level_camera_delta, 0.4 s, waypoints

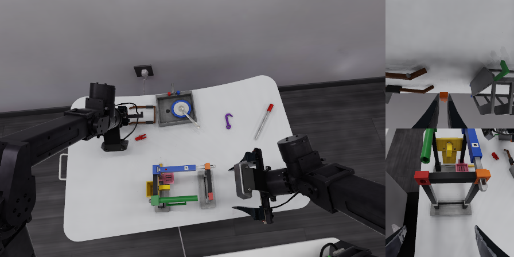R 106 632 91, -77 64 -3, -5 -2 100, 88. L -231 706 330, -3 87 49, -100 -1 -6, 9. Camera 743, 0 93 37, 100 0 0

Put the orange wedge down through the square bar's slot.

R502498498500500500501 L540470490499484472491
